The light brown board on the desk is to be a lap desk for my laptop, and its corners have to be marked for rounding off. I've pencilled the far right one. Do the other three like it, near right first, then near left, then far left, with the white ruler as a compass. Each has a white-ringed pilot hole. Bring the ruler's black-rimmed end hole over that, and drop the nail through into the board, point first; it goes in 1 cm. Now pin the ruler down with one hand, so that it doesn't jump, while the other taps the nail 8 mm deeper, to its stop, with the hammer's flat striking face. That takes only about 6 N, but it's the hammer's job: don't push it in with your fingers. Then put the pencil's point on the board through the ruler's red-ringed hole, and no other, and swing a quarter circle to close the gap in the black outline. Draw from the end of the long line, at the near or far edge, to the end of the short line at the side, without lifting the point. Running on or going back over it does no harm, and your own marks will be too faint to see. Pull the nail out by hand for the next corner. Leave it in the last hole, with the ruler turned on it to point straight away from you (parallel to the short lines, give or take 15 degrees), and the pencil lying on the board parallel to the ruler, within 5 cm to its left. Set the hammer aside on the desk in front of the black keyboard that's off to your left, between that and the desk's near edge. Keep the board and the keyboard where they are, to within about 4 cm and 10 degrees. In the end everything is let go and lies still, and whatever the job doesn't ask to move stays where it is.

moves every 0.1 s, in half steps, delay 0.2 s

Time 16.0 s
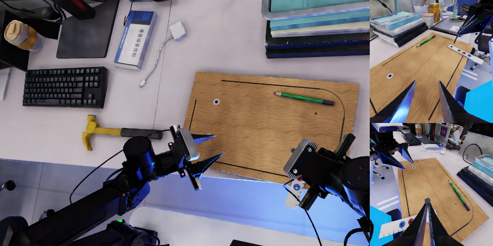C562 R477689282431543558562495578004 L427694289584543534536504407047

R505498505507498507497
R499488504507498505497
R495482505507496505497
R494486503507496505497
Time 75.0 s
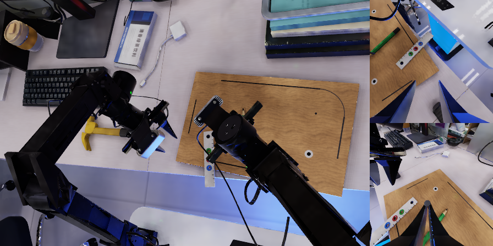C562 R428689302439556556567500574004 L392694294551575458432504427046

R458510486500496502497 L497490510487456484500
R480500499 L506490511497478490500
R493494507 L505490509499490494500
R499492506 L503492508501496496500
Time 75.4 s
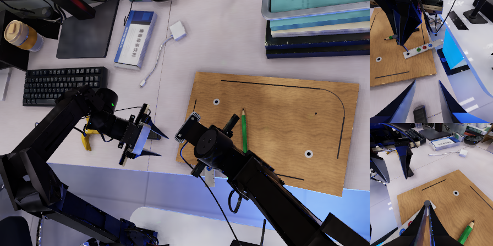C562 R418692298436557552563500578004 L389694293569565467456501410046

R499492506 L503492506
R499492506 L503492506
R499492506 L503492506
R501496504 L503494506
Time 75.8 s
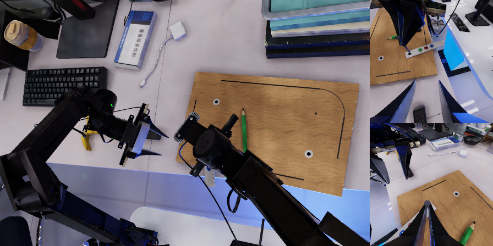C562 R418692298436556552563500578004 L389694293570564468457501410046

L500496502
hold
hold
hold
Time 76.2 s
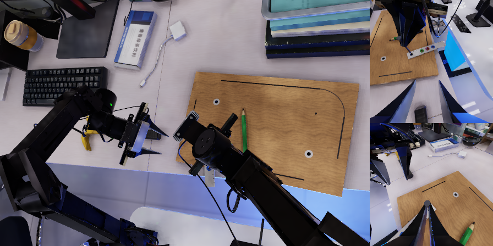C562 R418692299436556553564500577004 L390694294570564469458502409046

hold
R500502500502500502497
R502504498505500505497
R504508497507500505497
R504508497507500505497
R500504500505500503497
hold
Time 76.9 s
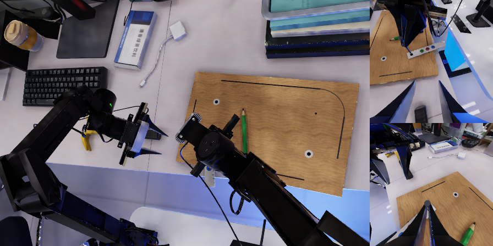C562 R419692299434552555564500577004 L390694294570564469458502409046

hold
R502504498
R502504498
hold
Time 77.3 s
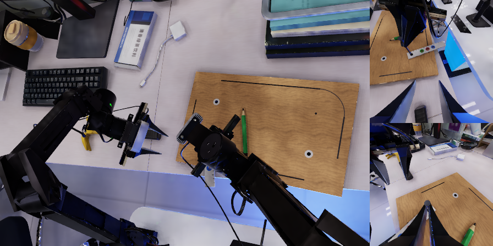C562 R418692299434551555564500577004 L390694294571564469458502409046

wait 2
R500504500
R500504500500498502497
R500508498
R500508498
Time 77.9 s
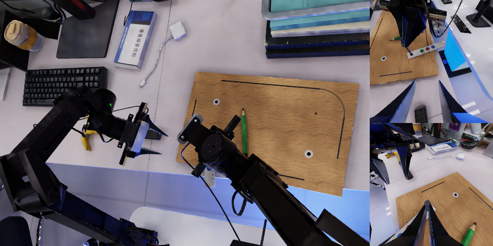C562 R419693298434551555564500577004 L390694294571564469458502409046

R498508498500498502497
R498506498
R498508498
R498510498
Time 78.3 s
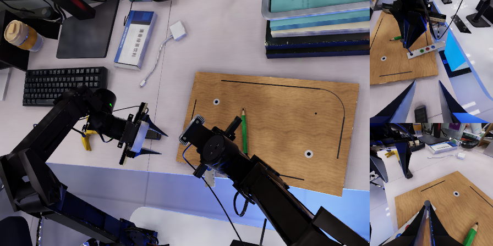C562 R419695298434550555564500577004 L390694294571564469458502409046

R498510498
R498510498
R500506498
hold
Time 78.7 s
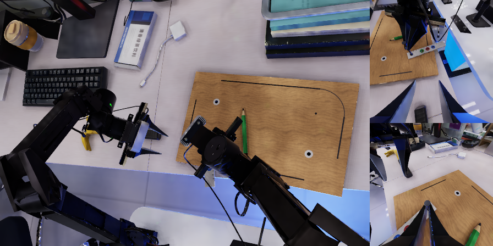C562 R419696298433550555564500577004 L390694294571564469458502409046

hold
hold
R500500498500500500517 L496494503495494507511
R498500498500500500517 L490488503490488512511
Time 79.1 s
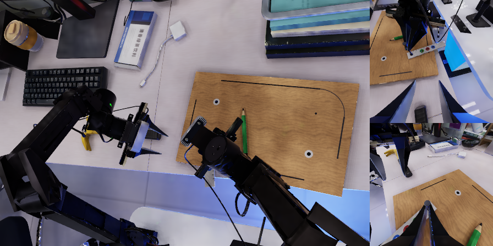C562 R419697298433550555564500577004 L390694294571564469458502409046

R500500498500500500512 L479484505477470526506
L470486504465456537500
R510498486 L463490507458444545500
R519494475 L457494508457436549500
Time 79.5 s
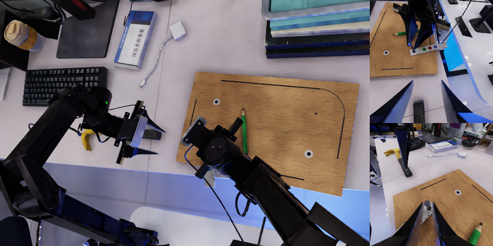C562 R419697298433550555564500577019 L387690295567569473474487404056

R518490455500498502500 L451496509459430549500
R512484442502496502500 L447496512461428548500
R497494436500494500500 L444496516464426546500
R487504439498494498500 L442498517468424545500
